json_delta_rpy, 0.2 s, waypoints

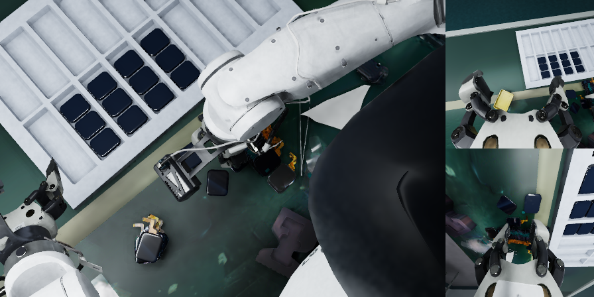R 338 -25 62, 1 18 -98, 100 -5 0, 43. L 458 247 219, 82 -11 -56, -14 -99 -1, 120. Camera 171 104 1068, 16 -14 -98, -65 -76 0

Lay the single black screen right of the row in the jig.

{"right": {"position": {"x": 6.4, "y": -27.9, "z": -0.4}, "rotation": {"roll": 0.0, "pitch": 0.0, "yaw": -5.3}}}
